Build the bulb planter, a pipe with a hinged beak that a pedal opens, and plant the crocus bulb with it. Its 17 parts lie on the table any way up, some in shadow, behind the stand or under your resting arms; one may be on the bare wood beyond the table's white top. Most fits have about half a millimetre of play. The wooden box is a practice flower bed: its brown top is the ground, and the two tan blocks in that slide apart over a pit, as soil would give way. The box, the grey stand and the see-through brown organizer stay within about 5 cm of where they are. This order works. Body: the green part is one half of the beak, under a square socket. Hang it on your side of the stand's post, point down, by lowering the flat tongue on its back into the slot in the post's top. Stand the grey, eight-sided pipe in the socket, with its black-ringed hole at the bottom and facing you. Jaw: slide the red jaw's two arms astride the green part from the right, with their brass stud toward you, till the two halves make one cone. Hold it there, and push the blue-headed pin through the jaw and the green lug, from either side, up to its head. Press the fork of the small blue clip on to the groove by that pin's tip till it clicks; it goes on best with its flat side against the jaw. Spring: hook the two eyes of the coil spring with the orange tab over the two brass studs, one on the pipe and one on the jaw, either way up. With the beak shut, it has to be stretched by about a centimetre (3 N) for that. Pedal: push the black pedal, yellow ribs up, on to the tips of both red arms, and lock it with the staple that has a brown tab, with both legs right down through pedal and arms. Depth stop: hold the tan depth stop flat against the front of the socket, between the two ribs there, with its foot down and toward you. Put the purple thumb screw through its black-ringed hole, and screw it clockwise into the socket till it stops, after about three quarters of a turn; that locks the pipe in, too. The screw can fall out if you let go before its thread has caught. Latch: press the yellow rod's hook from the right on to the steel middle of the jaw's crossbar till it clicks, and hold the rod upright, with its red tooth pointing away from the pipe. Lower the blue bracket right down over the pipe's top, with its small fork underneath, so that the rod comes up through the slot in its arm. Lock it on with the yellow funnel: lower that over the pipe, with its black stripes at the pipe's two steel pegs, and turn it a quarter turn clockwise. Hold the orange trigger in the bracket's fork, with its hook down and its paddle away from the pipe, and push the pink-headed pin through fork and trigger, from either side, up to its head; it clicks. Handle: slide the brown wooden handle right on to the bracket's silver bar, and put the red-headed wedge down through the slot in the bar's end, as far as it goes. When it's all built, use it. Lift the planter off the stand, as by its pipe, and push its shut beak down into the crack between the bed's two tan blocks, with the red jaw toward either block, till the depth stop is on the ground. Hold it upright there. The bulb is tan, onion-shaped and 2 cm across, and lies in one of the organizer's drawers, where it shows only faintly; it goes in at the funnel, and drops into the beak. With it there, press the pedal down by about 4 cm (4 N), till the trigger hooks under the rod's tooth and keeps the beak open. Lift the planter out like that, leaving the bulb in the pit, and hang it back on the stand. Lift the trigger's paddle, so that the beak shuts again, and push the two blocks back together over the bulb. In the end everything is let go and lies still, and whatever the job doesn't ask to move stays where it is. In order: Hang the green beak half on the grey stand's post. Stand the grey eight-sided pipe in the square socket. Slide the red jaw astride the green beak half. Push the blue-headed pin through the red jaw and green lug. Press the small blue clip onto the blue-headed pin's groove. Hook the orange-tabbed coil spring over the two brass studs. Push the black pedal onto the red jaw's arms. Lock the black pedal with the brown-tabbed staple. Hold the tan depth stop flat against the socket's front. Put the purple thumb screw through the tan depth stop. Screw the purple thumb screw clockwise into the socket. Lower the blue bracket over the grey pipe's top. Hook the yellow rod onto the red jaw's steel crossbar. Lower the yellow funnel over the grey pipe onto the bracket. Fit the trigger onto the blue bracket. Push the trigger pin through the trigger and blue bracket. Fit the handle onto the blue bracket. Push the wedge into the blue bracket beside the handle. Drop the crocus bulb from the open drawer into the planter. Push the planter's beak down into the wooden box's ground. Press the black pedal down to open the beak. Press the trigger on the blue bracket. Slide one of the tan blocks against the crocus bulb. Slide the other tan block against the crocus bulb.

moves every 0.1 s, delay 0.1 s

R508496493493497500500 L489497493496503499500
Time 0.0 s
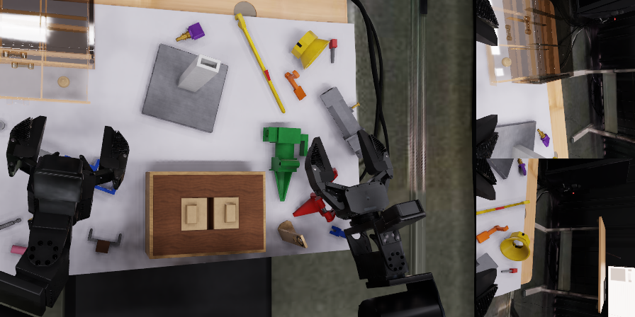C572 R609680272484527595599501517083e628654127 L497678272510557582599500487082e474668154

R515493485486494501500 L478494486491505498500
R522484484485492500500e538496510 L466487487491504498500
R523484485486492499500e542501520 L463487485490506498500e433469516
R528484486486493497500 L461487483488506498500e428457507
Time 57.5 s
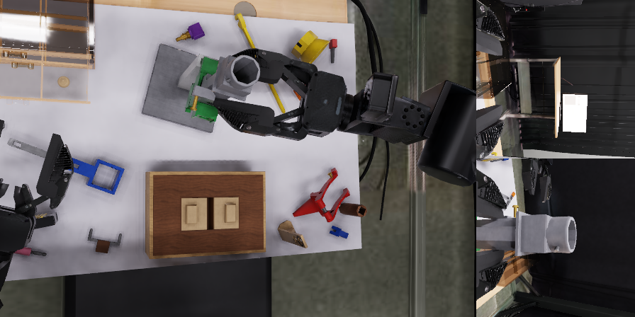C572 R543647280405525519519498598038e666588228 L482664267524499597597499476063e424608177

R500503500
hold
hold
hold
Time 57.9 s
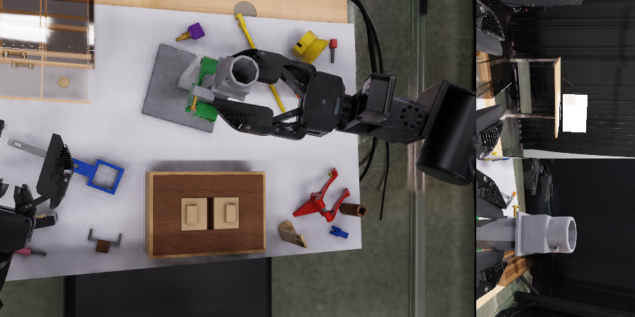C572 R543648280405525519519498598038e666588229 L482664267524499597597499476063e424608177

R500505499
R500508499
R500509500
R500508500
R500508500
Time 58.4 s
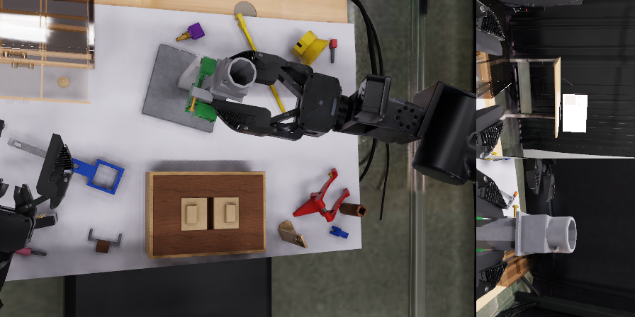C572 R543651280405525519519498598038e665590229 L482664267524499597597499476063e424608177

R500508500
R499506500
R500503500
hold
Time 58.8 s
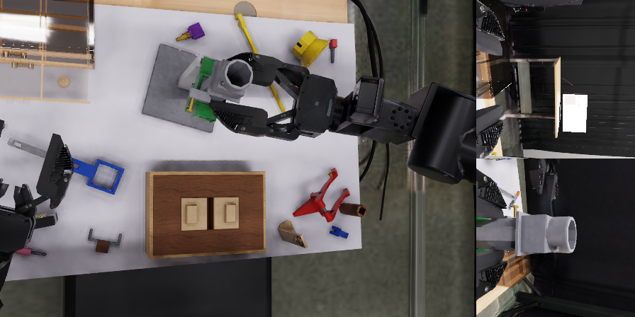C572 R543653280405525519519498598038e665591230 L482664267524499597597499476063e424608177

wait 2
R500500499500500500516
R500500499500500500516
R500500500500500500514
R500500500500500500507
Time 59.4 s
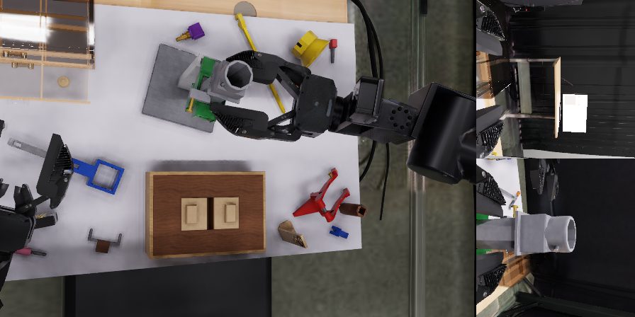C572 R543653280405525519519498598051e665591230 L482664267524499597597499476063e424608177

hold
hold
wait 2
R511497497
R521494495
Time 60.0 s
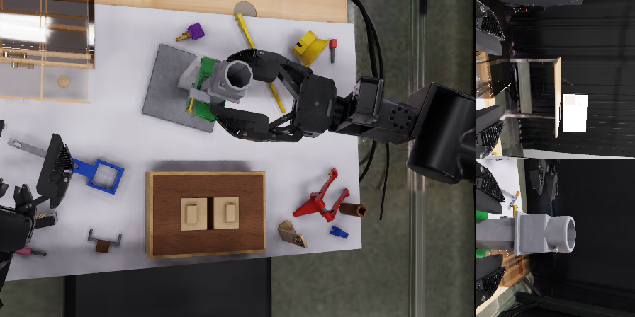C572 R545652280405525519519498598052e667591228 L482664267524499597597499476063e424608177

R530495492500499498500
R533498488501497496500
R522499492501498497500
R518507490502496493500
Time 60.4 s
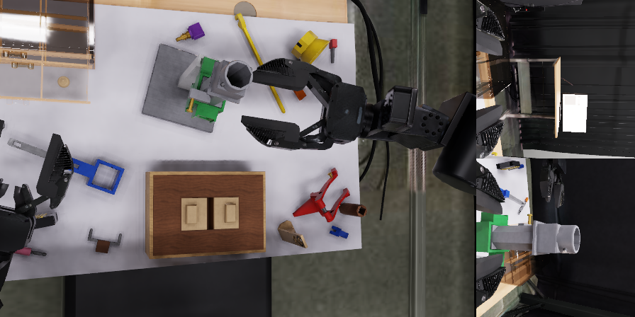C572 R556652277406528517517497599052e673589220 L482664267524499597597499476063e424608177

R521514483503492488500
R519511488503494491500
R519510488503493491500
R524515483503491488500
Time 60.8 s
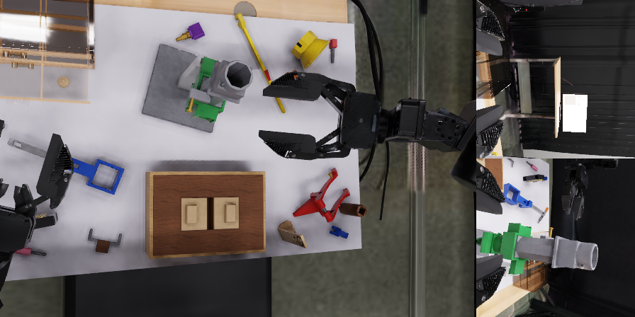C572 R564657270409541508504491599052e676588215 L482664267524499597597499476063e424608177

R520511489502494490500
R520510488502495490500
R524513483503492488500
R519509487502494491500
